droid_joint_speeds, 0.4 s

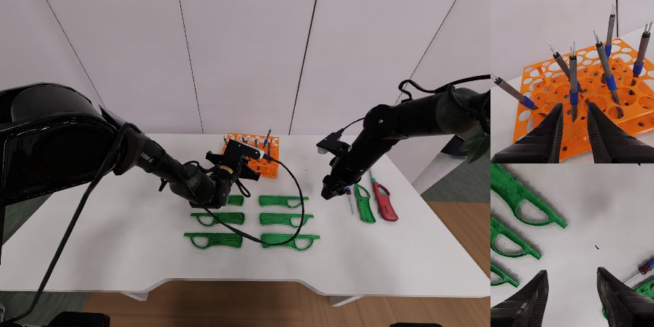R joints 10 100 -58 5 44 -33, 321 -227 91, 9 9 -99, 68 -74 -1, 46. L joints -43 128 -58 -35 -51 29, 444 24 93, 91 -24 -34, -32 -92 -21, 21. Camera 22 2 479, 71 1 -70, 2 -100 1

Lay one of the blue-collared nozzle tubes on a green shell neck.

[0.00, 0.00, 0.00, 0.00, 0.00, 0.00, 0.53, 0.09, 0.19, -0.32, 0.05, 0.13, 0.02, 0.78]
